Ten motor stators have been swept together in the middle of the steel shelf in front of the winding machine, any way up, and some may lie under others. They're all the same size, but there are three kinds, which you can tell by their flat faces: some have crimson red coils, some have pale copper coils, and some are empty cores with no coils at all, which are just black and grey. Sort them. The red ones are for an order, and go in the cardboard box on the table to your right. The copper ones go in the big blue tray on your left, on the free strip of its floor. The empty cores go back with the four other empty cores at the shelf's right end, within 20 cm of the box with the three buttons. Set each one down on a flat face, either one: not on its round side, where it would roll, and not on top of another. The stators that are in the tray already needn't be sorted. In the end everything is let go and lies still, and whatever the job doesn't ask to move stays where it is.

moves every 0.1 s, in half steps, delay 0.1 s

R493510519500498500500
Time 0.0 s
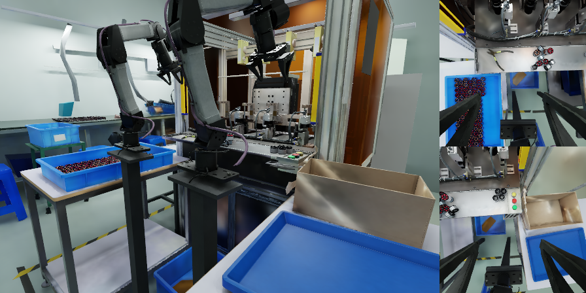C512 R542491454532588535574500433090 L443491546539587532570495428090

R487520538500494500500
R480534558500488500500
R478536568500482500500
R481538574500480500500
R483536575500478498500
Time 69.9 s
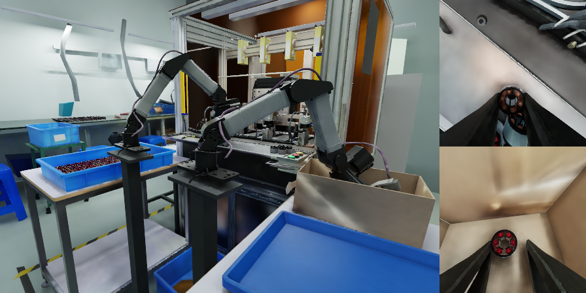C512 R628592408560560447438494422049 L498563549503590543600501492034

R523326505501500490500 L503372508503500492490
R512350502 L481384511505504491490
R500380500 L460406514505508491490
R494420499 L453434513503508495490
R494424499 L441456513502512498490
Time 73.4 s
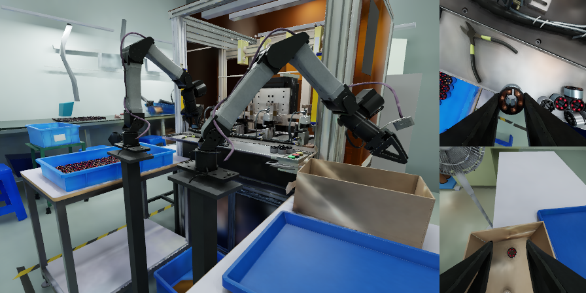C512 R632549408563558448438497422049 L465545555518590540593497464034

R498504498
R498504498
R498504500
R498504500
R500504500
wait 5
R491486507 L478508503500502500490
R482466515500498502500 L458514506500504500490
R462460532501496504500 L436524507500512500490
R445450551503492504500 L425528501498520500490
R437444568504488501500 L425530501498528500490
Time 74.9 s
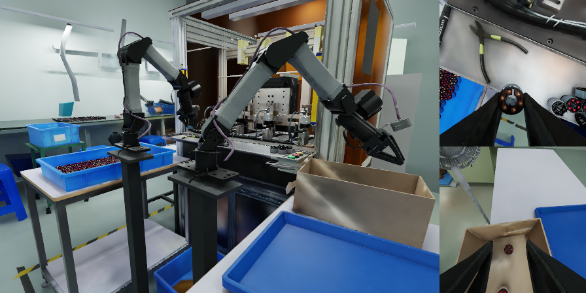C512 R628550409560560447438494422049 L457546558518590540593498464034

R438444574504488501500 L432528502500534498490
R437454568505488503500 L436528503502538498490
R432464563505488505500 L438530503502540498490
R428472561503488508500 L440530503501540496490
R430472561505486507500 L441530501501540496490
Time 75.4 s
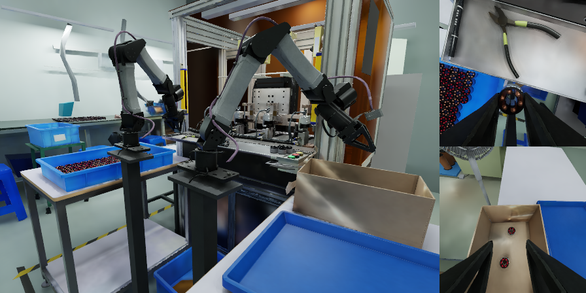C512 R615544423562563454446492416049 L438552561521591536588499452034

R431472565505486507500 L445532500501542496490
R428474563505486507500 L447534500501542496490
R429476565507486509500 L451544499501542494490
R426478563507486509500 L455556495499542494490
R426482563508486511500 L460572490497544494490
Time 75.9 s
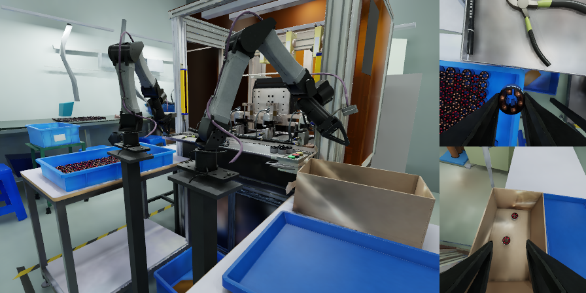C512 R602542436563567460455490411049 L422556564527590534579499439034

R424484564508486511500 L466576489497544494490
R424486564508486513500 L475578492499542494490
R422488562508486513500 L481580493501542492490
R420488562508486515500 L491584491501540492490
R420490560506486515500 L496588488501538492490
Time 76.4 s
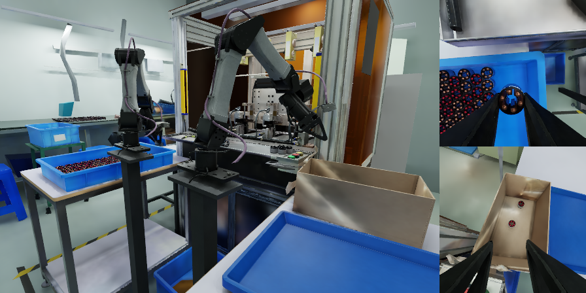C512 R589541449562571468465489407049 L411571565532591525566498425034

R418490559506486515500 L505588491503534492490
R420490558506486515500 L509586493503528490490
R420488558508488515500 L515580494504520489490
R420486558508488515500 L518574495504514489490
R422484560508488513500 L518558499505510491490
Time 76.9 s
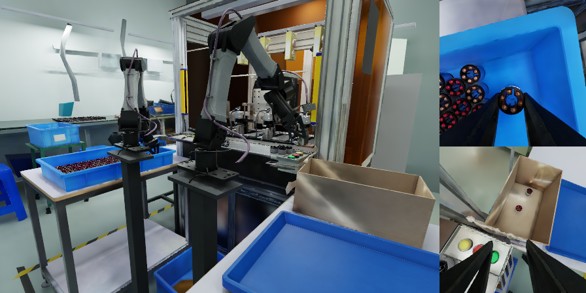C512 R573542463559577475477486404049 L408589565535592519554497416034

R424480562510488513500 L518548497504506489490
R427476565510488513500 L518528495503504490490
R427474565510488513500 L517516493501504490490
R426478563510488513500 L519508489499502490490
R424484560508488515500 L518508485496502488490
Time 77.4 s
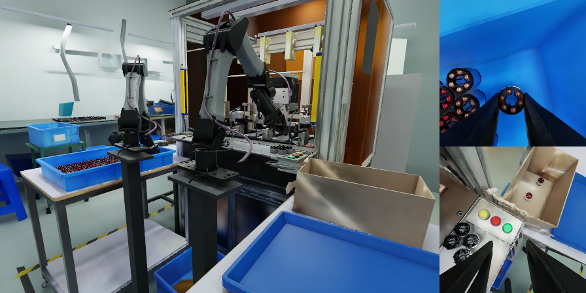C512 R561541475557580483487488402049 L408594566535591521552500415034

R424488558507488517500 L519508481494502489516
R424490560505488518500 L519508479494502489516
R424496560503488518500 L517508479495502491514
R421502556501488518500 L511508480493502493500
R419504554499488518500 L508508483493500497500
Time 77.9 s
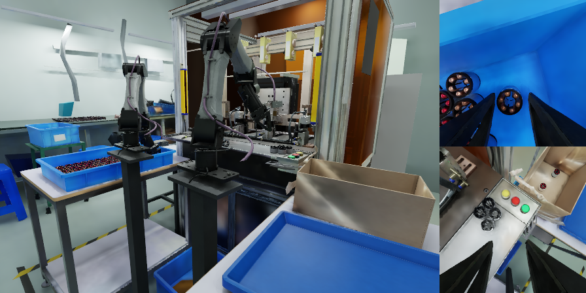C512 R548539488554584492498492400049 L410595566539590522552498414048

R421502554499488518500 L504506485
R421500556499488518500 L502504488
R421502554499488520500 L501502492
R421502552499488520500 L501502494
R418502550499488518500 L499500496
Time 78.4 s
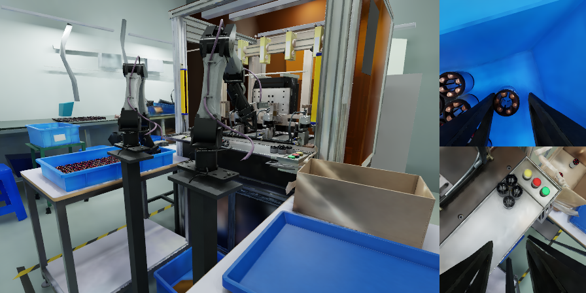C512 R534539501548588498508494401049 L410595565540590520551497414048

R418502550497488519500
R418502550497488519500
R420504550497488519500
R420504548497486519500
R420506546497486519500
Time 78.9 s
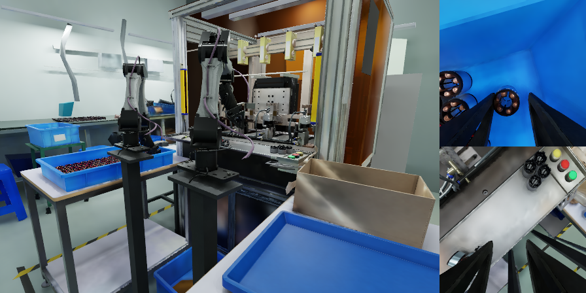C512 R520540514541591504518497402049 L410595564540590519551496414048

R418506548495486519500
R418506546495486519500
R418508546495486519500
R417510543494486517500
R420510544494486517500
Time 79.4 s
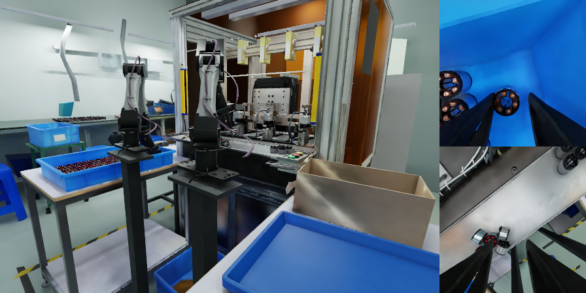C512 R506541527534594510528500404049 L410595564540590519552495414048

R421514542492488515500
R428516535492490513500
R442514519490494512500
R451516507489496510500
R460514504489498510500
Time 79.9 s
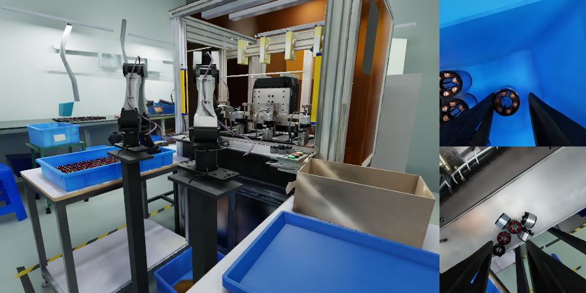C512 R495543538528595514535503406049 L410595564540590519552495415048

R464516503491498507500
R466516501491498507500
R469514494491498507500
R473514492491498505500
R478516489493498505500
